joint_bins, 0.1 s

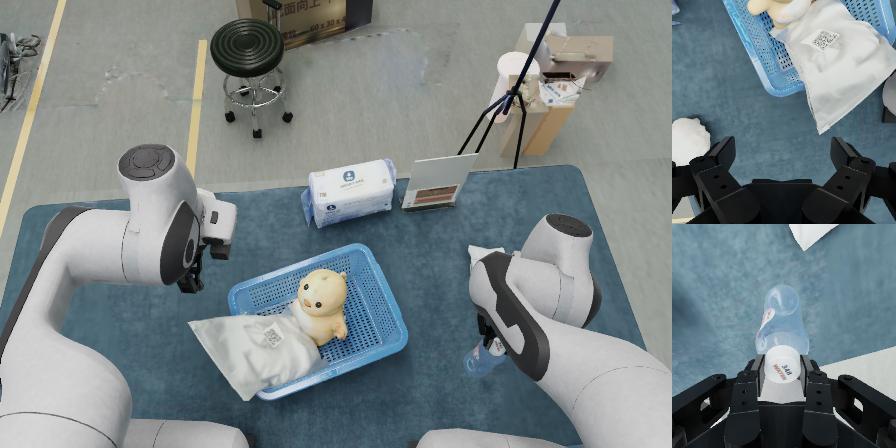R joints -5 -30 -13 -163 -8 114 -41, 235 -326 175, -34 7 -94, -24 -97 1, 31. L joints 0 -41 0 -154 1 113 46, 329 254 305, -1 2 -100, -100 2 1, 85. Camera -11 4 1142, 46 1 -89, 4 -100 1

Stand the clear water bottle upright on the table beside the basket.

127 128 129 128 128 128 128 0 128 128 128 128 128 128 128 255
